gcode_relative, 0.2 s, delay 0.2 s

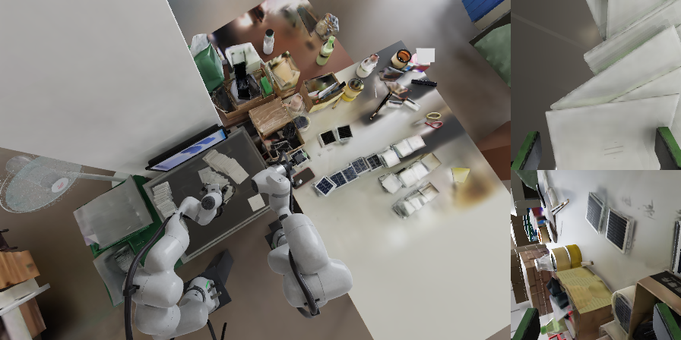R 393 -600 281, 6 -89 -45, -3 45 -89, 91. L 445 -89 12, 8 -9 -99, 47 -88 12, 91. Camera 319 -275 1364, 13 -7 -99, -49 -87 0

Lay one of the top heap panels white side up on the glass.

T1 G91 G1 X1.0 Y-0.4 Z0.4 A0.0 B-0.2 C0.0 S90.8
T2 G91 G1 X2.0 Y-3.9 Z0.1
